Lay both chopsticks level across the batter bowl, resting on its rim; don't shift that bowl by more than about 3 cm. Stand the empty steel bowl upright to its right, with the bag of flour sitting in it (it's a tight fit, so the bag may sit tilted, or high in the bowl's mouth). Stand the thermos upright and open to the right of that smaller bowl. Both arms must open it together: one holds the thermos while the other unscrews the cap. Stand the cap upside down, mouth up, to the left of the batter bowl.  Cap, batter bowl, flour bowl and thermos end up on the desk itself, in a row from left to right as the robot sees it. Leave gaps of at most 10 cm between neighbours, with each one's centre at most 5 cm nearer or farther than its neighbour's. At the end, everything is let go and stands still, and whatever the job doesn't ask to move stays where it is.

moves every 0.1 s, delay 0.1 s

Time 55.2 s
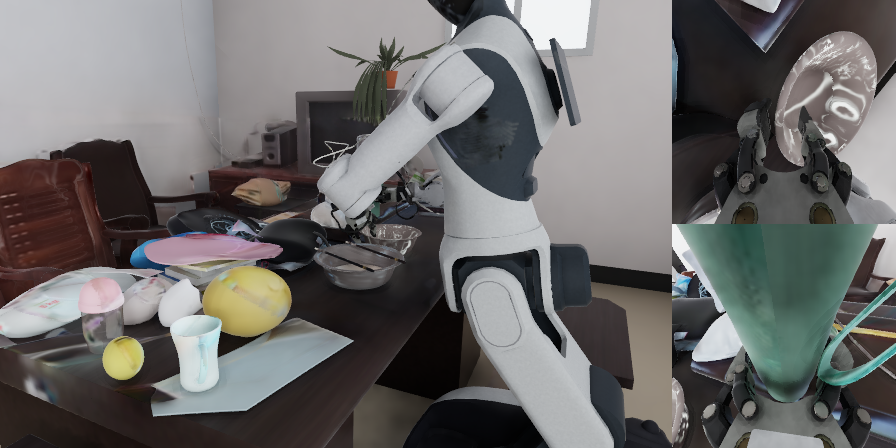C515 R523592686402507519519501598089e643533663 L524614621528584546588458524034e506550513

R504477498 L492467492
R504471495501497502490 L490465492502499499500
R504470492502495502490 L490465491503497497500
R504476488502494502490 L487467490503493493505
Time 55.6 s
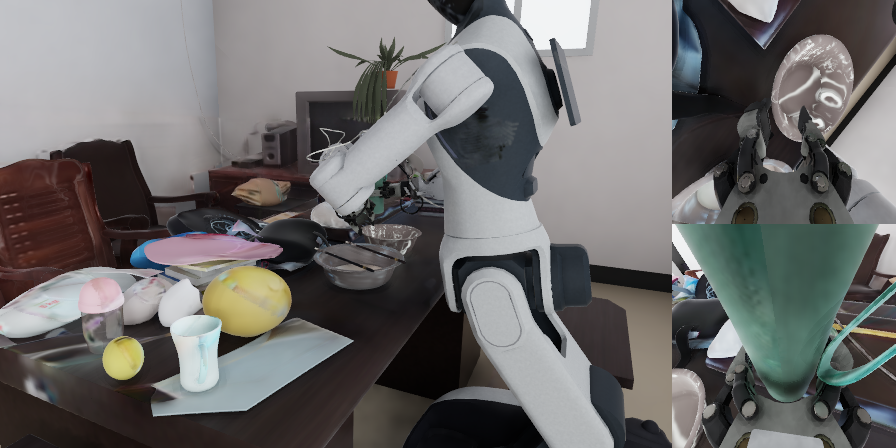C515 R526586683402509517517502598089e644525666 L522602617529583547586456524034e503548508

R504479484501493502490 L487468490504491489505
R504483482501493502490 L487473490505489487508
R503485480501492502490 L488477491505488486505e509511477
R502487479501491502490 L488479491505488485507e511512478
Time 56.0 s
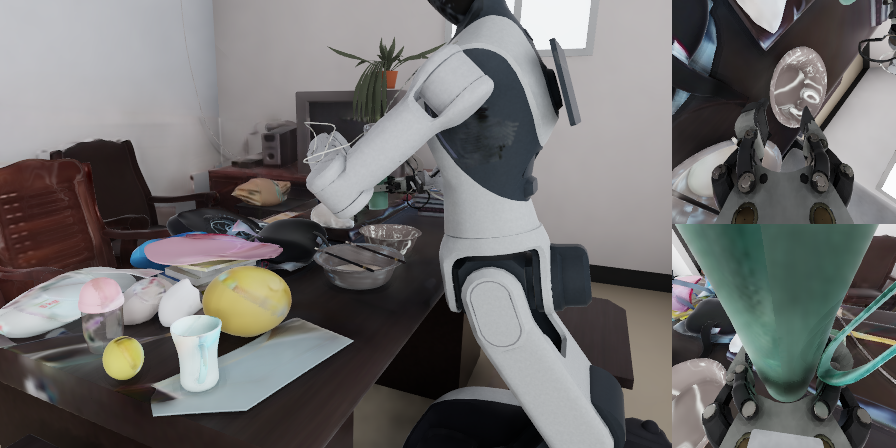C515 R529582676401509508508501600089e642515669 L518590613535576555574442532042e502549500

R501486479501491502490 L488478491505488485505
R499487479501491502490 L487478490505488485508
R498487478501491502490 L488478491505488485505
R496487479501492502490 L487479491504488485507
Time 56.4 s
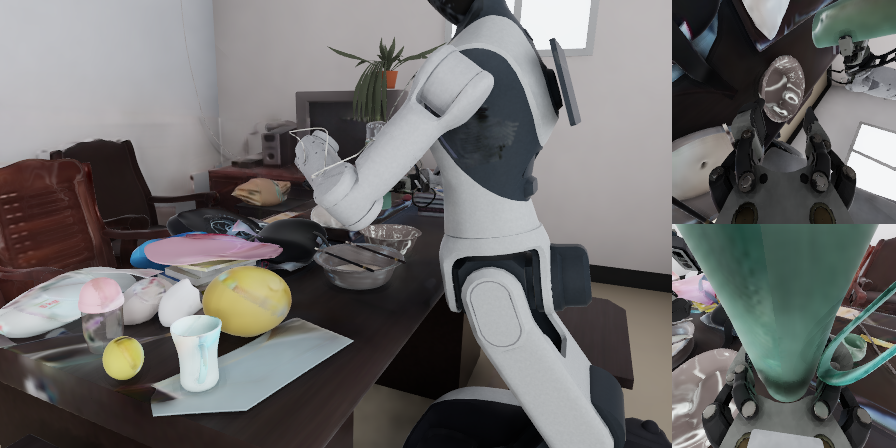C515 R530580666401509495495501600089e640510671 L513581609541563566553425539051e506552492

R495487478501491503490 L488479492504488485505
R494488478500491503490 L488479492503489485507
R492488480500492502490 L488479492503489485505
R490487480500492503490 L487478492503489485507
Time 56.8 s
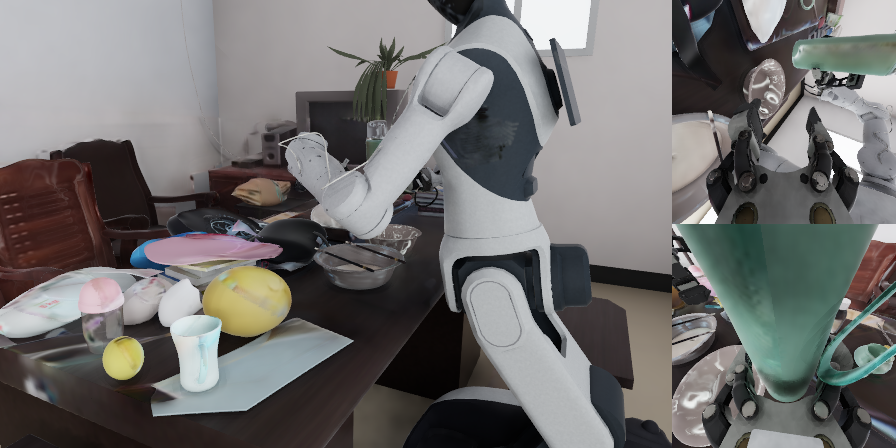C515 R530578657402510482482501598089e640509671 L509573606542550576528414542059e511555486

R489486480501491503490 L489479492503490484505
R488487481500492503490 L489479493502490484507
R486487481500492504490 L489479494502490483505
R485487481500493504490 L489478495502491483507
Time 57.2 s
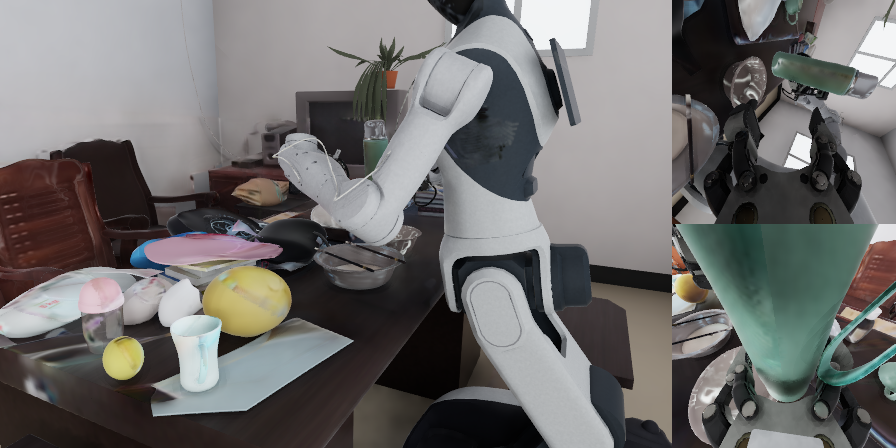C515 R527578647405510470470501595089e641513670 L505565603541538583500409542067e516558483

R484487483500493504490 L489479495501491483505
R484487483500493504490 L490479496501492483506
R483487484500493504490 L491479496501493483500
R483487484500493503490 L490480497500493483506
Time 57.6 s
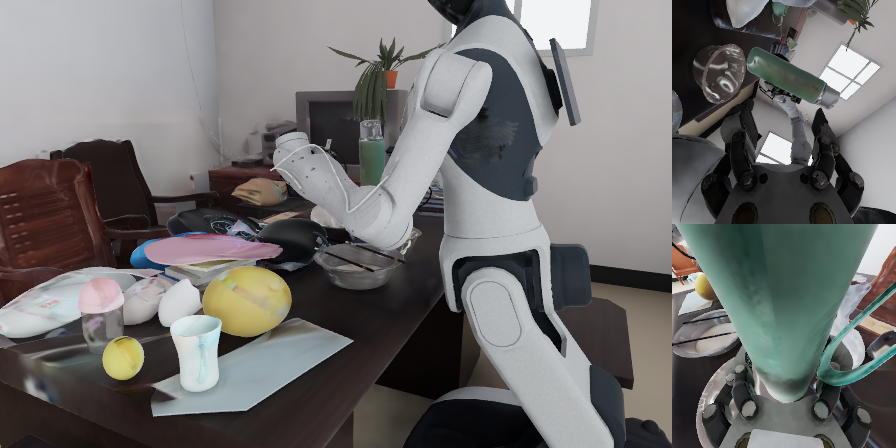C515 R524577639409510460460502592089e643520668 L502557601540529587475412540074e520561483

R482487485500493503490 L490479498500493482505
R482487484500493504490 L491480498500495482506
R481487485499493504490 L492480499500496482500e481485480
R481488485499493503490 L492486499497497483505
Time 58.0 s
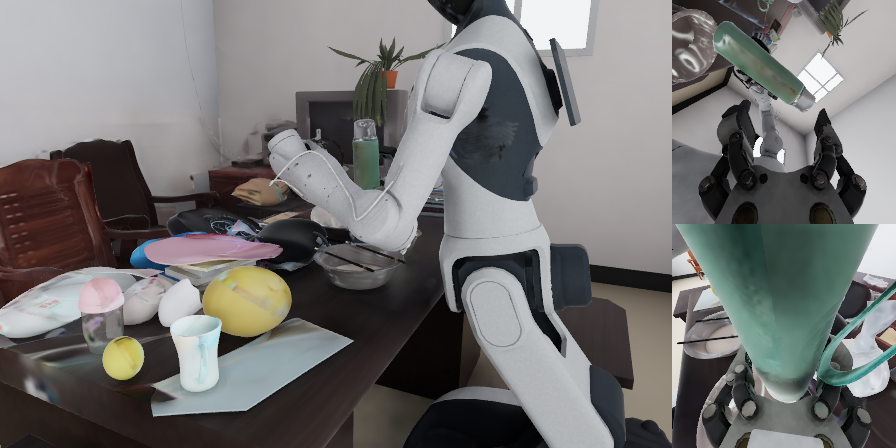C515 R519576631414510449449501586089e642530665 L499549601539517591448423537081e523563485

R480488486500493503490 L494486500497498483500
R480487486499493504490 L494486501498498482505
R479487487499493504490 L494486501497499483500
R477488488499493503490 L495486501497500482505e485487493
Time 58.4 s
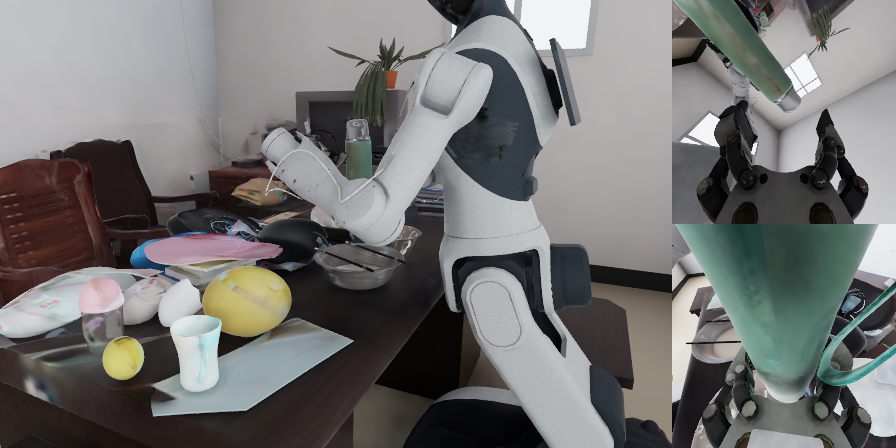C515 R513576623422510438438502579089e636541662 L496542601539508592426444537087e515557479

R476488489499493503490 L495485501497500482500
R475488491499493504490 L494486502497499482505
R475488492499493504490 L494485502498499482500e487486493
R476488494499493503490 L494486502498499484505e483480488
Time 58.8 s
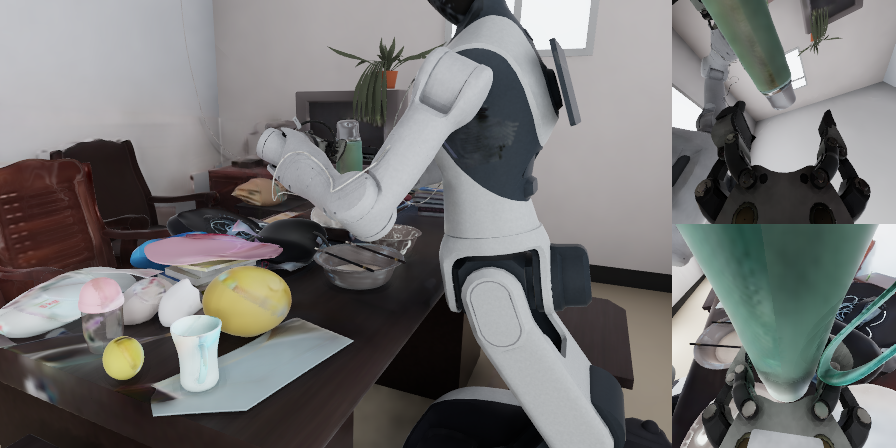C515 R505576617430509429429502571089e626548660 L494535601540500592413468538093e511553478

R478488495499495503490 L496492501497500488500
R481488497500497503490e477498506 L497492501498500490500
R488489499499498502490e485492509 L498495501499499494500e490487493
R491489502499498502490 L497496501499499496500e489485492
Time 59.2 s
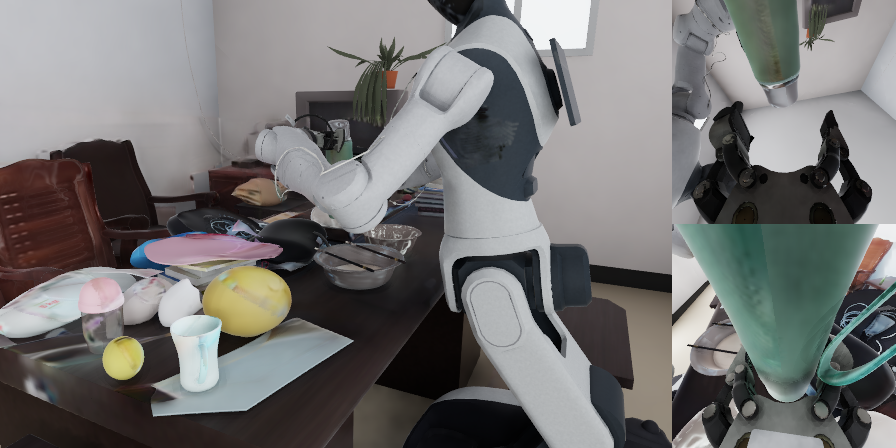C515 R499576613436509424424502565089e617551660 L493531602539495592409486538097e507548475

R490490502500498503490 L499496500499500495500
R490490500499498503490 L498494501499500495500
R490489500498499502490e488492507 L498496500499500496500
R491490501499499502490e489490509 L498495500500500496500e493489496
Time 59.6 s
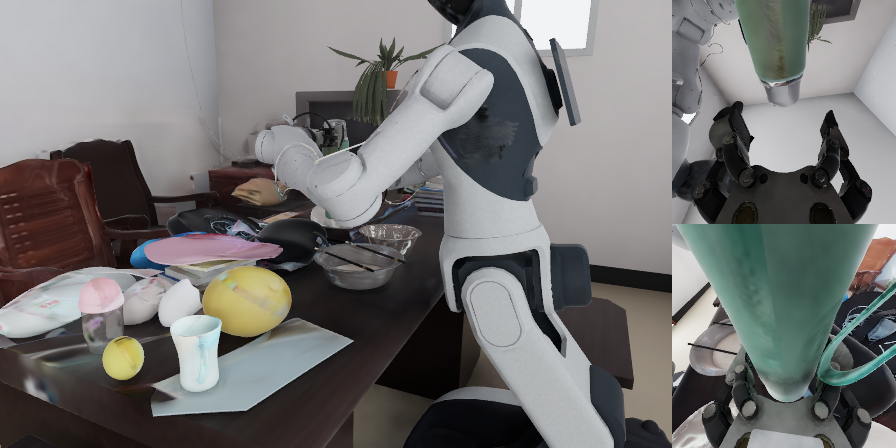C515 R497576613438509422422502562089e613551661 L492530602539493592408493538097e504544473

R492490503 L498497501499499496500e493488495
R492490503499499503490 L498497501499499496500
R493490501499499503490 L499497500
R494489501e494493506 L499498500
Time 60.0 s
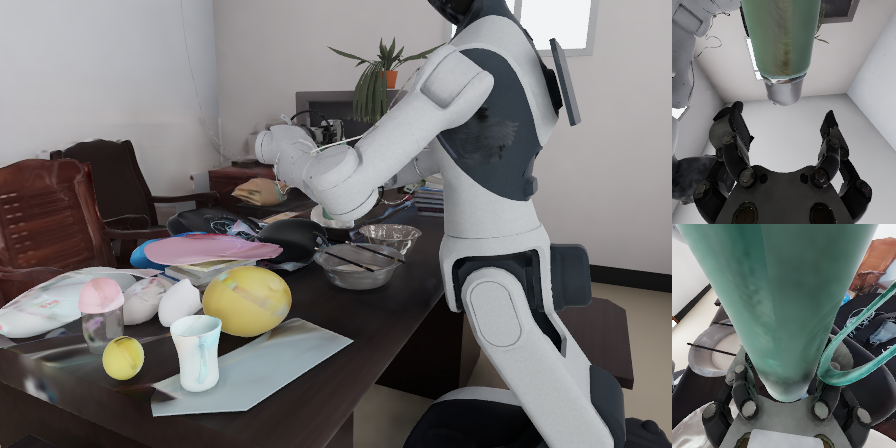C515 R495576612440509420420501560089e610549662 L492528602537491592407499538097e502542472

R495489502e496492506 Le497495499
R497490504
R496489504
R497490504
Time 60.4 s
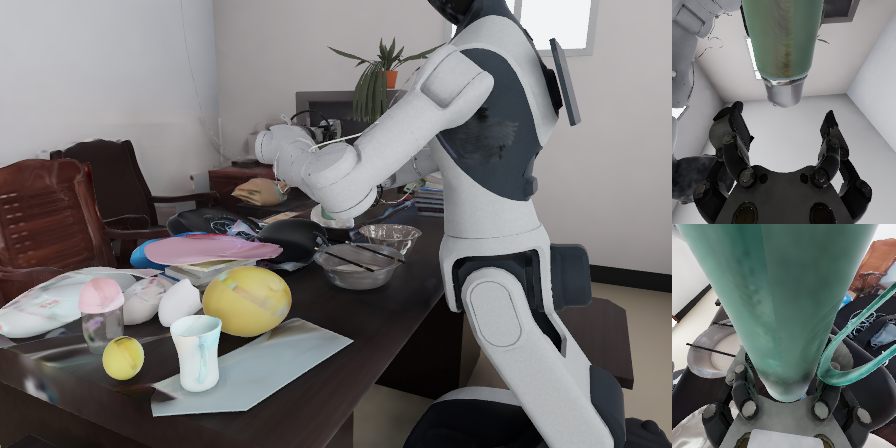C515 R494576611441509420420501560089e608548663 L492528602538492592407499538097e502541472

R497490504
R497492503
R498495502
R499497501
